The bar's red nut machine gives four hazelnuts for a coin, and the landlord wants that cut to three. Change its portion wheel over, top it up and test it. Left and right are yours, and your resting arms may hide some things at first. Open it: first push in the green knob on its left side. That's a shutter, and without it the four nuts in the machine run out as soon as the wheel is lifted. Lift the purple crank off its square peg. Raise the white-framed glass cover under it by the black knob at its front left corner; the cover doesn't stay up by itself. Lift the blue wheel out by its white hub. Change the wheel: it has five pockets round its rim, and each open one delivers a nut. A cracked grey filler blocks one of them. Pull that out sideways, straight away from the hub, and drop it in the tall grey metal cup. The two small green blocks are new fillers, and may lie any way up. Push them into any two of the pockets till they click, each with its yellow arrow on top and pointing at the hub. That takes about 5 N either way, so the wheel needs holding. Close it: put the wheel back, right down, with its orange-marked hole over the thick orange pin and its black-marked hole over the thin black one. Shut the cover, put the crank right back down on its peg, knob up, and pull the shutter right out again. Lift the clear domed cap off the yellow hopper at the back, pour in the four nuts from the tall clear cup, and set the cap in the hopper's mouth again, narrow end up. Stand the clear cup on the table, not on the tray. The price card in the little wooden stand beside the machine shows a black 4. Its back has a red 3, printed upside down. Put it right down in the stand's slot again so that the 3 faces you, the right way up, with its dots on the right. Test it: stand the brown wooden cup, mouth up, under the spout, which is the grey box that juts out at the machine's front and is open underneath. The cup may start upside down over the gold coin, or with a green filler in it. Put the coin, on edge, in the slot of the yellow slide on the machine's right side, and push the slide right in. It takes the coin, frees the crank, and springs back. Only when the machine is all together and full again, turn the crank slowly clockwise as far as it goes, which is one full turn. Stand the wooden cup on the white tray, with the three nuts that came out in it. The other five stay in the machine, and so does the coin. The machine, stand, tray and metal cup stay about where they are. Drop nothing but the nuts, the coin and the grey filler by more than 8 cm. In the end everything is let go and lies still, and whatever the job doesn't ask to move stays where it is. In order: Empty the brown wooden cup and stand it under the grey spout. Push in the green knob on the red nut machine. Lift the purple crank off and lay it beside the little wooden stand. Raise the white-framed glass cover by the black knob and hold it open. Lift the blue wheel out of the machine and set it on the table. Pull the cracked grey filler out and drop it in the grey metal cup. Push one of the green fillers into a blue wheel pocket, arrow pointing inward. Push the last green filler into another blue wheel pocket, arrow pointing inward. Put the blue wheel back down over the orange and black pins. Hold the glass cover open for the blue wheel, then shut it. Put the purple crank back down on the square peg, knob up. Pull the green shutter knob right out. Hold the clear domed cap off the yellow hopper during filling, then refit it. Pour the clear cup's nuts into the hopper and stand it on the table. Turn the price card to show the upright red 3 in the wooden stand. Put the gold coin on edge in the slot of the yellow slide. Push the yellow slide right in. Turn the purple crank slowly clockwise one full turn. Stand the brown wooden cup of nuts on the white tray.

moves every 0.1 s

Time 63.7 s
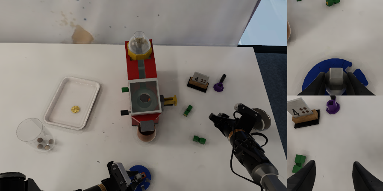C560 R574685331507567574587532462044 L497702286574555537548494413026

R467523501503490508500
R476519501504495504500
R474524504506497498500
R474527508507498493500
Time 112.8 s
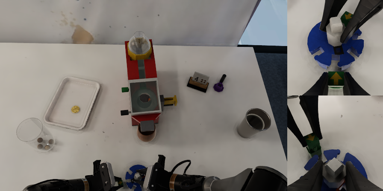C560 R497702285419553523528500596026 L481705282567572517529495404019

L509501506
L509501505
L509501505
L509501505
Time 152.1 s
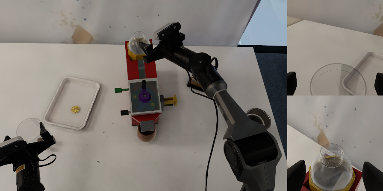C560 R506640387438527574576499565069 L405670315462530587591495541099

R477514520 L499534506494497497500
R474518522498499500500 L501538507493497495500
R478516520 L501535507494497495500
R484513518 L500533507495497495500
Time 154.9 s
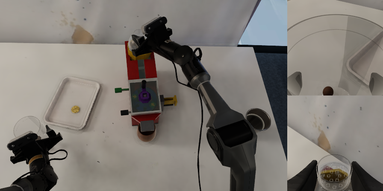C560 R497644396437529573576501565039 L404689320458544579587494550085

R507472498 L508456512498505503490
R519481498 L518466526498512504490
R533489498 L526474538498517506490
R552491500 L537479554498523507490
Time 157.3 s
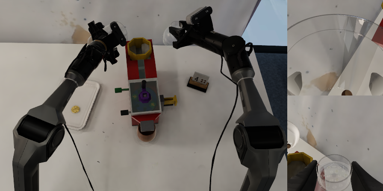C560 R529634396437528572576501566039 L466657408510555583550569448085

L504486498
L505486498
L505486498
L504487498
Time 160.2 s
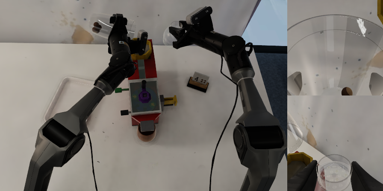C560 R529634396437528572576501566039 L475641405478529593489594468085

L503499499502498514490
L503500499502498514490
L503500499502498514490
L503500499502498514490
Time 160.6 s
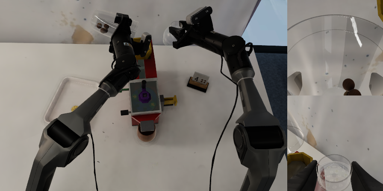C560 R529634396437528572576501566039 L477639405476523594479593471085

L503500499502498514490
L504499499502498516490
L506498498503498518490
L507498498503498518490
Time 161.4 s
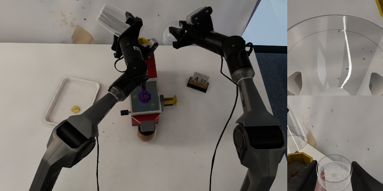C560 R529634396437528572576501566039 L482636403472509596454586479085

L496505500499498503490
L497505500499498503490
L497505500499498503490
L497505500499498503490
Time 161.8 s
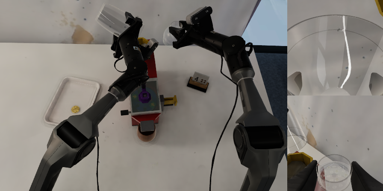C560 R529634396437528572576501566039 L482636403472509595454586478085

L498504500
L499503500
hold
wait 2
L495505502498500491490
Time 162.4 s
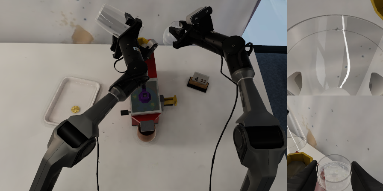C560 R529634396437528572576501566039 L481637403470509595452585477085

L490510503495501482490
R486500499502500501500 L484515505493501469490
R472499498503500502500 L479515507491501461490
R452498498505500504500 L479510507491501456490
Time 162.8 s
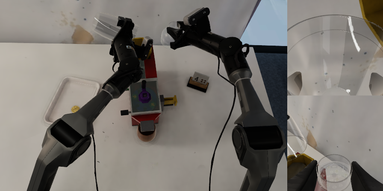C560 R525635396437527573576501565039 L476643405474526593478592468085

R436496496507500505500 L482507506491502455490
R436496496507500505500 L486505503491502455490
R442497498506500505500 L488505502491502455490
R458502500504501504500 L480504493492499460490
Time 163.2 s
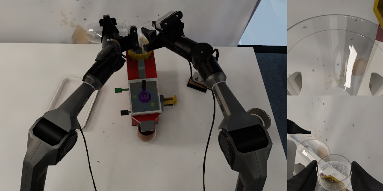C560 R504634394434518573574500567039 L469648405489547587520587455085

R470507503503502503500 L471504484493496464490
R485511504503502501500 L457505471494492467490
R493516504 L447505463495489468490
R498515503 L441506457498486469490
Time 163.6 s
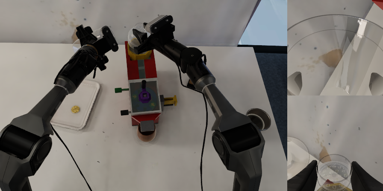C560 R498636394434514574575499566039 L453654395496560580550571450085

R499511503 L440506455500484470490
R498507502 L442508454503483470490
R498505502 L443509454505483471490
R499505502 L444511453507481471490
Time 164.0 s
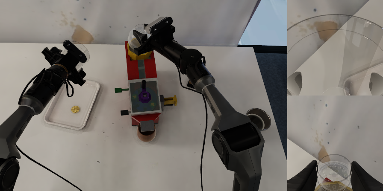C560 R498637395435514575575499566039 L431660378496563578576553461085

R499505502 L445511453508480472490
R499504501 L446512452510479473490
R499502501 L446512452512478474490
L447513451514476476490
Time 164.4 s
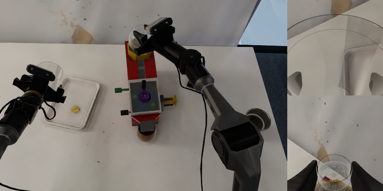C560 R499638395435515575576499565039 L414667361493561579591536481085

L447514450515475477490
L447514449516473479490
L447514449516471480490
L450512450516471483490
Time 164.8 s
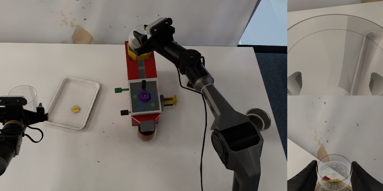C560 R499638395435515575576499565039 L394677340480556580598514515085

L453511452516471485490
L461509460515475488490
L467508468514478491490
L477508481512485495490
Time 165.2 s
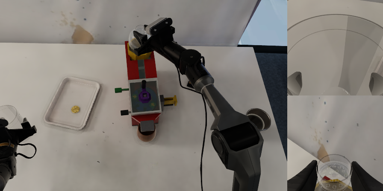C560 R499638395435515575576499565039 L383684326466552578592500540085

L484509491510490497490
L489513498507494499490
L492514500506496500490
L493515501505496501490
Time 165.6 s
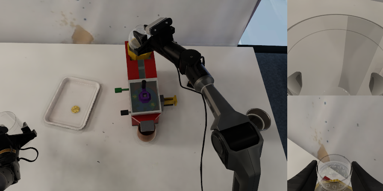C560 R499638395435515575576499565039 L382691324465551579590495543085

L493514501505496501490
L492506501505496501490
L494502500503497500490
L495502498502497500490
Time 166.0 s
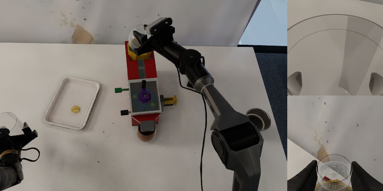C560 R499638395435515575576499565039 L381693325463547580590495544085

L496502497501497499490
L496502497
L496502496501497499490
L497502497
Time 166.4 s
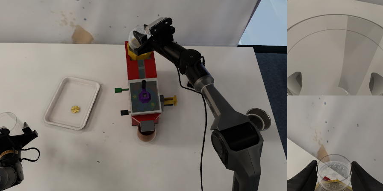C560 R499638395435515575576499565039 L381693325463547580590495544085

L497502497
L497502498
L498501498
L499501498
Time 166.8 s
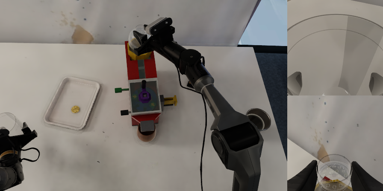C560 R499638395435515575576499565039 L380693325462546580589494545085

L499502498
L500501499
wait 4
R499504499 L501501500499500500515
R498508499 L501501500499500500515
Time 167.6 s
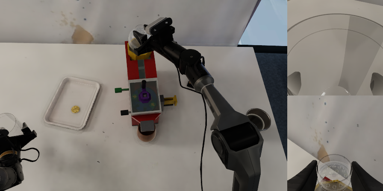C560 R498638395435514575576499566039 L380693324461547579588494547093

R499510498 L507491489499500500511
R501513497 L513478481
R503512497498500500500 L518469472
R503509497497500499500 L521467468
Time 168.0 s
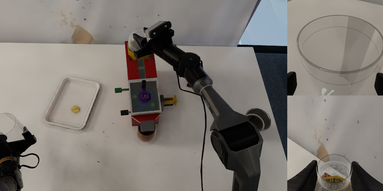C560 R498641395436515575576499565039 L384687317461548579588494547099

R501506499495500497500 L518471472
R499506501493500494500 L514477477
R498505502493500493500 L507486488
R497508503493500494500 L503491495
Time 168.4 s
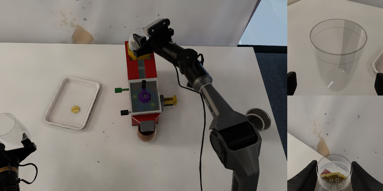C560 R498642395437522574576500565039 L388682309461548578588494548099

R497513502494500495500 L500492501
R498516502496500497500 L500493503502502502500
R498513501497500498500 L500492503502502502500
R499507500 L500491504503502502500
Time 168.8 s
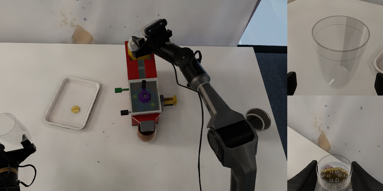C560 R497645396437528573576500565039 L387682308461549578588494548099

R500504500 L501492505503502502500
L501493504503502501500
L500495503
L499496502
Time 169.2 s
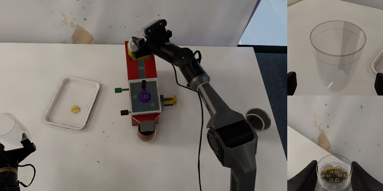C560 R497646396437528573576500565039 L388681309461547579588494546099

L500498501
hold
hold
hold
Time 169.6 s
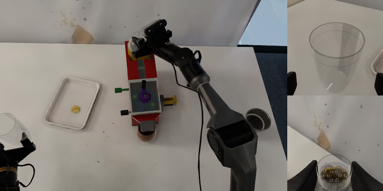C560 R497646396438528573576500565039 L388680310462547580589494546099

R500501500500499500531
R500501500500499500531
R500501499500499500519
hold
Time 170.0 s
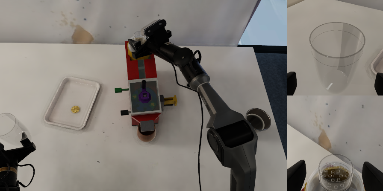C560 R497646396437528572575500566068 L388680310462547580589494546099

hold
hold
hold
R509492490
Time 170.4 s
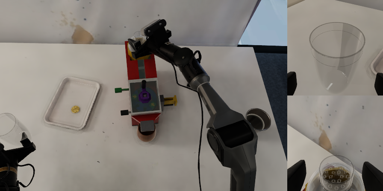C560 R497646395437528572575500566068 L388680310462547580589494546099

R518483480
R525478475499502499521
R531476477499504499521
R533491485495508499511
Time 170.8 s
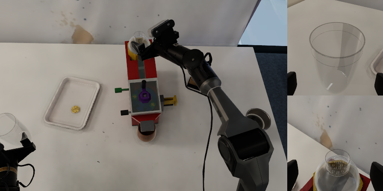C560 R503639388438529572576501565089 L388680310462547580589494546099

R535508493490512497500
R544527499485518496500
R554537502482523496500
R562542502482528496500
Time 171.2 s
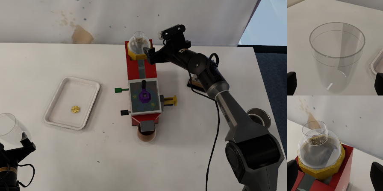C560 R515648385452545575586509550089 L388680310462547580589494546099

R567542502483531496500
R567542500485533496500
R567541498486534496500
R566542496489534496500
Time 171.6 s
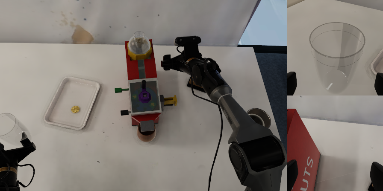C560 R532662384478561576598511519089 L388680310462547580589494546099

R565543493490534495500
R560542492492533494500
R555541492494531494500
R545535493497526494500
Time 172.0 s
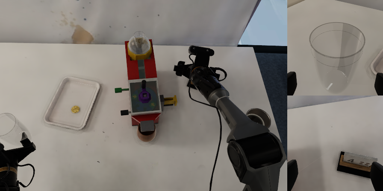C560 R551675381510569571598506481089 L388680310462547580589494546099

R536530493498522495500
R525521495500515496500
R519515496500510496500
R511509498500505497500
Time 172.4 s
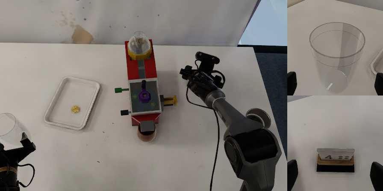C560 R560683379527570566592502460089 L388680310462547580589494546099

R506504499500502498500
R503503499
R503502499
R503502499
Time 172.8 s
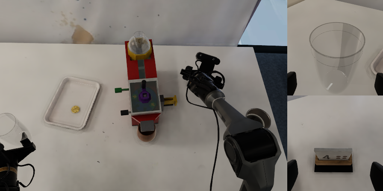C560 R561683379528570566591501459089 L388680310462547580589494546099

R502502500
R502501500
hold
hold
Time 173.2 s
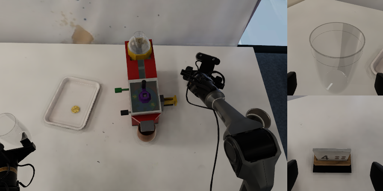C560 R561684379529569566592500460089 L388680310462547580589494546099

hold
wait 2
R500509507
R501518514
R502523521
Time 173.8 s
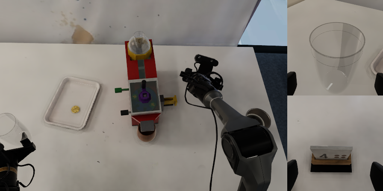C560 R561689380530571564591498460089 L388680310462547580589494546099

R503521526
R505515525503499501500
R505511522503499501500
R503503516503499502500
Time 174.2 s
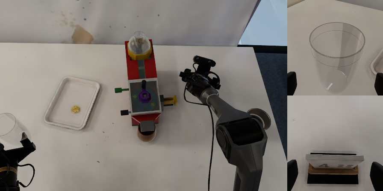C560 R563696385530571564592498460089 L388680310462547580589494546099

R501497511503500502500
R500494508503500501500
R499493506503500501500
R499494505
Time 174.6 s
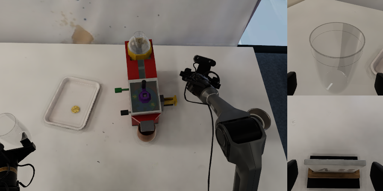C560 R564697387530570565592499460089 L388680310462547580589494546099

R499494505
R499494504
R500496503
R500498502
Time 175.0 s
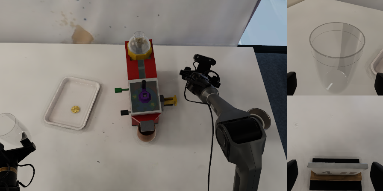C560 R563696388529569566592500460089 L388680310462547580589494546099

R501498501
hold
hold
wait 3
R499500500500500500467
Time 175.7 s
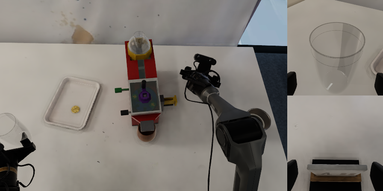C560 R563696388529569566592500460083 L388680310462547580589494546099

R500500500500500500467
R500500500500500500480
R499500500500499500492
R499500500500499500492
R499500500500500500492
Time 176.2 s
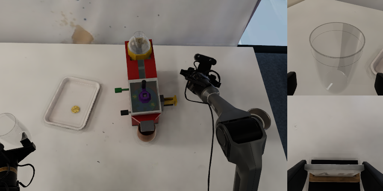C560 R564696388529569566592500460065 L388680310462547580589494546099

R499492500 L505498503501498494460
R499485499 L511496506503496488460
R499476499 L520492509504492476460
R500469499 L526489511505490468462
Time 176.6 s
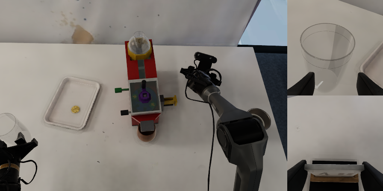C560 R563692388529569566592500461065 L392678312466549580585480548045

R496459498500499501490 L533487512504489461475
R491453496500498501490 L538486512502489459491
R477451491501494503490 L543484512500491457500
R464453486502491504490 L546482511498492457500
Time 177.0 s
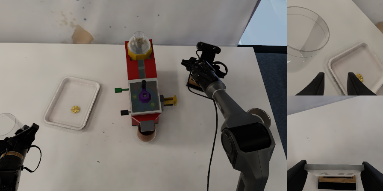C560 R560677388525568569593502464065 L404672317481557579562445555028

R449452481503486505490 L550480510496494457500
R440450478504483506490 L553479510495496457500
R437449474504482507490 L554479510494496457500
R437451471504481507490 L555477510493497457500
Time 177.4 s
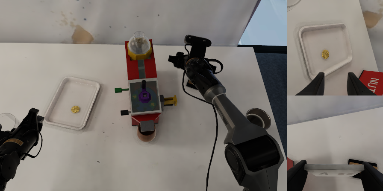C560 R544663383510566575597509479065 L418664320501563578533426559028

R437453467504480507490 L554475509492497457500
R436455465504479507490 L554474509491498457500
R436458461504478507490 L553473508491499457500
R436460459504478507490 L552471508490499457500
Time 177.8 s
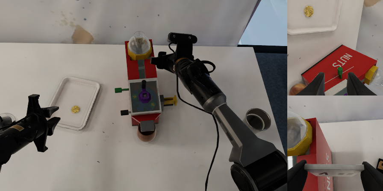C560 R522646371485561578598518506065 L437653324530561574490425566028

R435463455503477507490 L550469507490500457500
R435466453503476507490 L548468507489500458500
R436469450503476507490 L546467506489501458500
R437470448503475507490 L544466506489501458500
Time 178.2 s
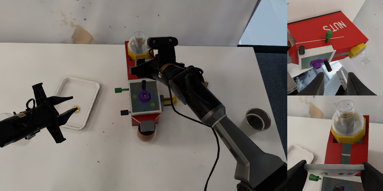C560 R501636357461556573592524531065 L451642327554550568459445573028

R442474449503477507490 L540467505489502461500
R447476452503478507490 L536468504490503464500
R456480459502482507490 L529474502491504471500
R464483466502486506490 L524480500493504477500
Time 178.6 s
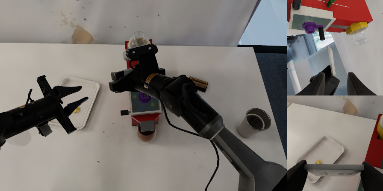C560 R486630343442552563581528552065 L460633329568534566442470576028

R474487476502490505490 L519485499495504484500
R481488482502492504490 L517488498496504487500
R489490489502495504490 L513492498497504491500
R493491494501497503490 L510496498498504494500
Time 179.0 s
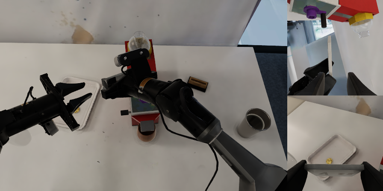C560 R481629338437551559577529557065 L462629329571528565439478576028

R495493496501499503490 L508498498498504497500
R496494497 L507499497498504498500
R496495497 L507499497499504498500
R497495497 L507500497499504498500
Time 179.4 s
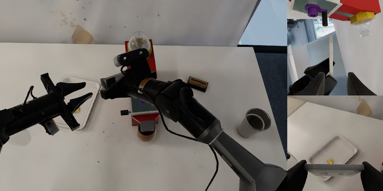C560 R480628338436550559576529558065 L463629329572527563440480577028

R497495498 L505499498499503498500
R498497498 L504499499
R499498499 L502499499
hold
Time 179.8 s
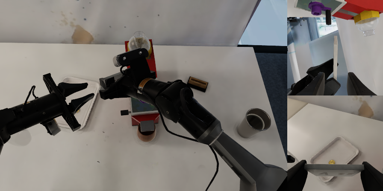C560 R480627337435549559575529559065 L464629329574527561441482579028

hold
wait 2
L511503509
L522505517
L524507521
